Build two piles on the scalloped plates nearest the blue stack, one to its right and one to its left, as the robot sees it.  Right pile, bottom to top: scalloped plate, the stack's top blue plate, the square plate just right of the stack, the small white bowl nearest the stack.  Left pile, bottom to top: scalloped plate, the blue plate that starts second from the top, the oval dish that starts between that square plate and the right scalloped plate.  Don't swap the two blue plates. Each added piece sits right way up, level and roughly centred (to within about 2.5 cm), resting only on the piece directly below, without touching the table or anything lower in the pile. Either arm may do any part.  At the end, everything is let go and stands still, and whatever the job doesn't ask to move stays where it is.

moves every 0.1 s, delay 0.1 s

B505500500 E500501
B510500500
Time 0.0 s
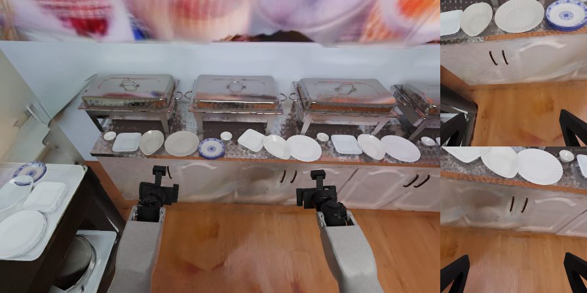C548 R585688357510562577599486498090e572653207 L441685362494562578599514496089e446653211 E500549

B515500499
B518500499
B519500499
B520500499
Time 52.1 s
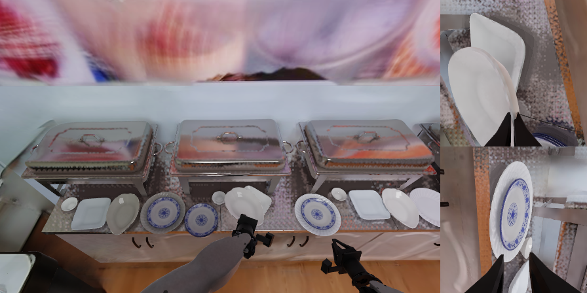C549 R607724324490544589498410544024e643625204 L521717340516573567472568432003e435646234 E500549

R425503519497511506500 L420506500498494502497
R426504518497510506500 L420506499498494502497
R427502519497510506500 L422504500499494501497
R430502519497510505500 L422503501500494501497
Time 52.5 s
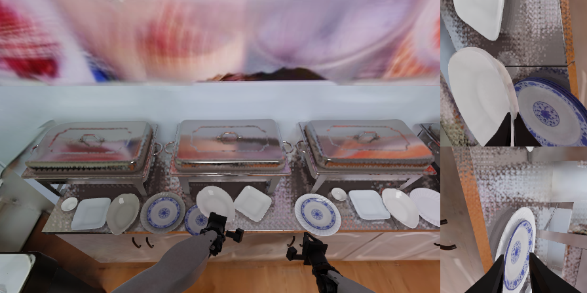C549 R581726330501547588510412547024e627636207 L492718342510573567478568430003e420642228 E500549

R453501513498507504500 L450504498499496501497
R452501513498507504500 L450505497498496501497
R448505514497509503500 L445503498498496499497
R436507516496511503500e434524514 L430502501499495500497
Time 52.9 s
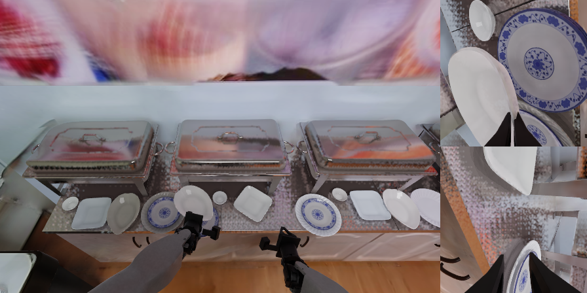C549 R564728335509550586518414548024e610645211 L474718342508574567482567428003e409637224 E500549

R420502521497511506500e421524517 L426508502499494502497
R414502520497512507500e413520519 L436512502499495502497
R420505520496512506500e413515521 L452518500
R427505521496512505500e413510523 L463523499
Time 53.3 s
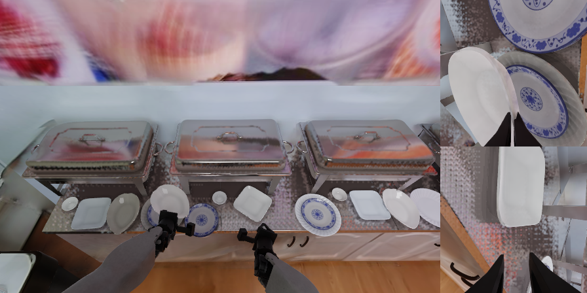C549 R542730339515555582529418549024e590651216 L448721344502573568485568428003e402633221 E500549

R445506522497509503500e429505523 L469521499
R459508523498506503500e445501523 L473517501
R475508519499503502500e463499519 L484508501
R492506515 L491503501
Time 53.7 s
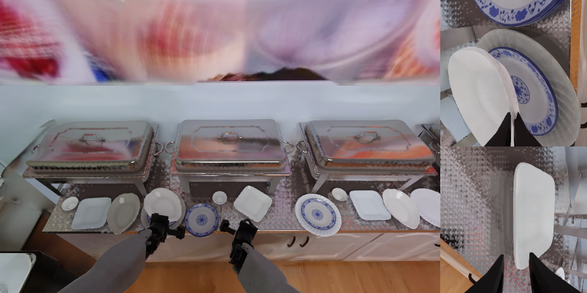C549 R526733346520558579536421549024e572653222 L440727344502574567485567427003e401633220 E500549

R502504510 L497500501
R509509506 L497500501
R504506504 L497499501
R501503504 L496499501
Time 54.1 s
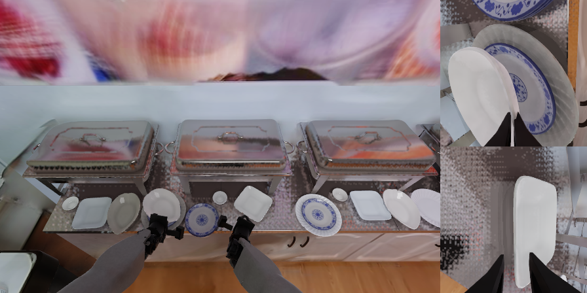C549 R528735349521558579536420549024e568652225 L441727344503574567485567427003e401633220 E500549

R500501503 L497500501
R500500502e495500498 L497500501
L498500500
R498501499
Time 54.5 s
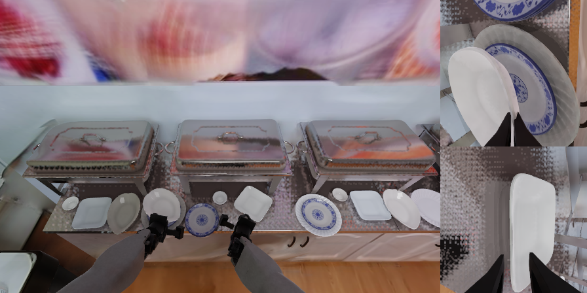C549 R530734352522556580536419547024e568652226 L440727344503574567485567427003e401633221 E500549

R497503496
R497503496
R498502497
hold
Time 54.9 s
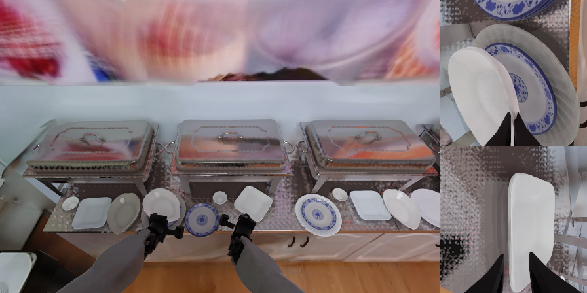C549 R529735351521557580536420548024e567652226 L440727344503574567485567427003e401633221 E500549

hold
hold
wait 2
R501502506499499500500 L499506502
R502505511 L499513503
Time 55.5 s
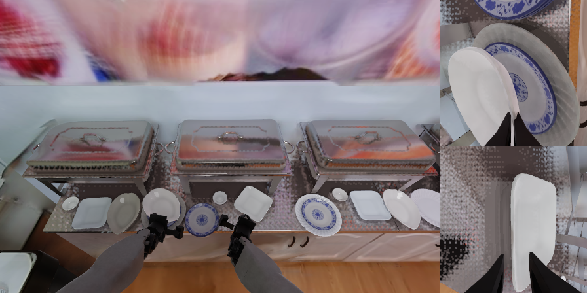C549 R529736350520558579536420549024e567652226 L440728344503574567485567427003e402633221 E500549

R504506515 L501516504
R502503517500500500500 L504515504
R501503515 L507512503
R502504514 L506509503
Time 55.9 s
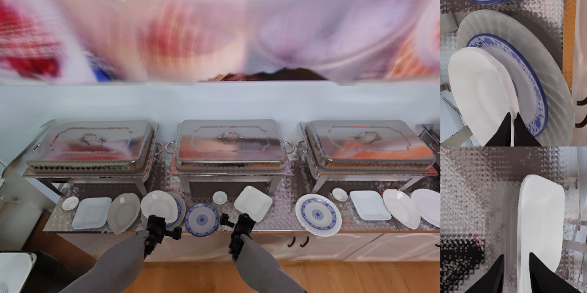C549 R529739355520559579535421550024e565651230 L438734345501575567486566426003e404635222 E500549

R503505511 L505507501
R503505510 L504509498
R501502507 L503508497500501500516
R500499505 L504507497499501500516
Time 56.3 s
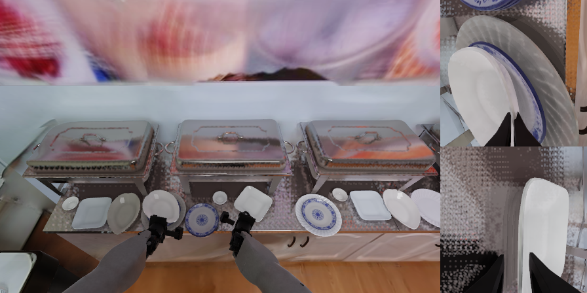C549 R530741358520558579534420550024e563650234 L438735346502573568485568428004e406636223 E500549

R500498503500500500477 L504505496499501500514
R502499502500500500477 L504504497
R502498503500500500489 L504505496
R501501500 L504504496
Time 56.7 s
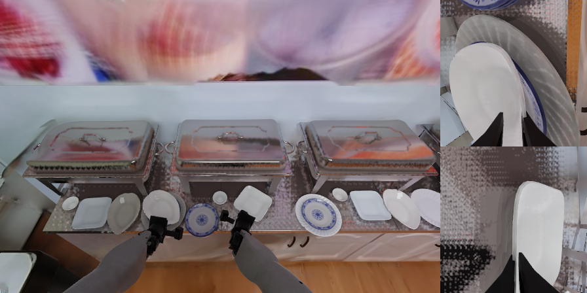C549 R530740359520557580534420549004e563650235 L438735346502573569485568428017e406636223 E500549

L503503497
L502502497
L501502497
L501502498
L501501499
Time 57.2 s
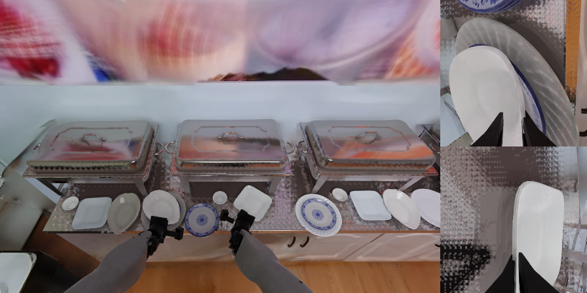C549 R530740359520558579534420549004e563650235 L439736346502573568485568428017e406636223 E500549

hold
hold
hold
R500492498501499500497 L499495493
R500483496501497500497 L499489487
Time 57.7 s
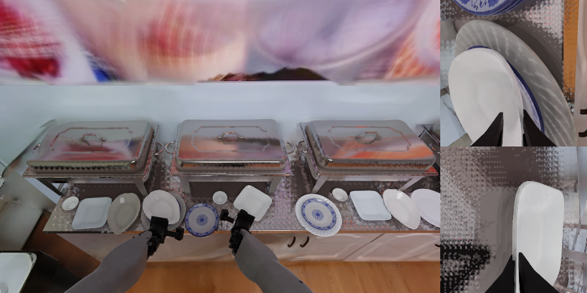C549 R529739359519558579535421550004e565650234 L439736346502573568485568428017e405635222 E500549

R499469494502494499497 L498484482
R504460493504493498498 L492486477
R517456491507491497498 L486481469
R527458489507490497498 L484477462
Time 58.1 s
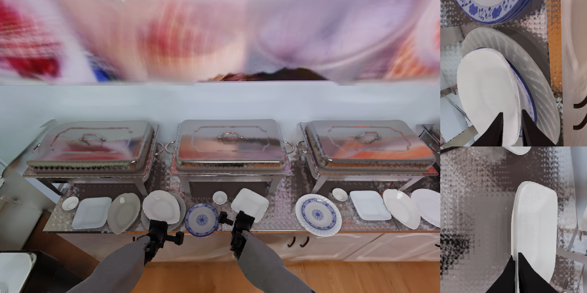C549 R527730352510561578532424556003e577651227 L440729338503573569484568429017e399631215 E500549

R547471482506490497498 L482475456
R561483474506490497498e565491462 L480477454
R570490473505488497498e569485462 L484482463
R571494475504488497498 L489486473
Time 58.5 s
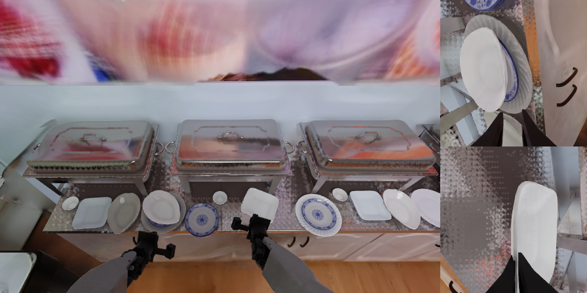C549 R544724344500559581525422557003e597649217 L434720322503573568484568428017e389623206 E500549

R550494485503491497498e548484482 L494492487
R551485500506491498498e546481491 L497496496
R536483509506494499498 L499497502
R543484508506492499498 L499497502
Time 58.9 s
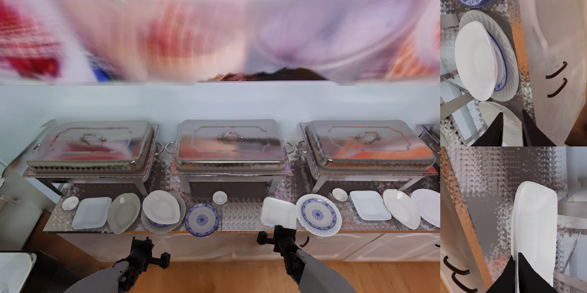C549 R563726338491560579516422561003e616643210 L433719318503574567484567427017e385620202 E500549

R556486506505489499498 L499498502
R567488505505486499498 L499498502
R581490507504488497498 L499498502
R579490510505489497498
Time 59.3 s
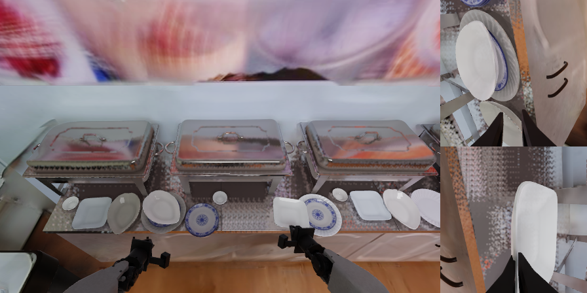C549 R583726337477559577507422562003e630635211 L432719318503574568484567428017e385620202 E500549

R560494510505492498498
R546496512505495500498
R533502514505498501498
R529506514504499501498
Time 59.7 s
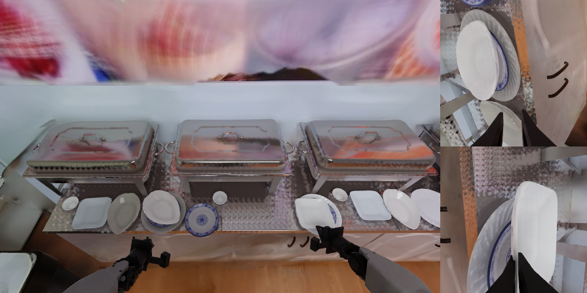C549 R605728338471559575500421562003e638629213 L432719318503574568484567428017e385620202 E500549

R525505514504500500498
R517502513504500500498
R505495513505500501498
R498492512505500501498
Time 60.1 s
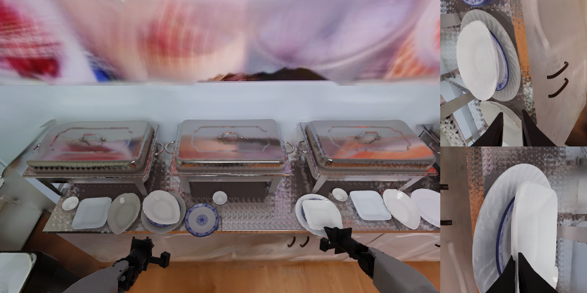C549 R614733339473560575501422563003e638629216 L432719318503574568484567428017e385620202 E500549

R495489510505499501498
R496489509505499501498
R498489510505500500498
R498489510505500500498
